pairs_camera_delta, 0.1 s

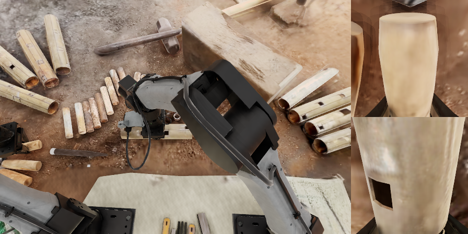R -65 49 662, 2 45 89, 1 -90 45, 49. L -510 103 645, 3 44 90, -31 -85 42, 30. Camera 646, -2 -44 -90

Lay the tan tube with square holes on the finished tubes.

R: position x=-8 y=-16 z=-16 rotation rx=+0.1 ry=-0.1 rz=+0.1 grip=-42 | L: position x=-8 y=-14 z=-13 grip=-30
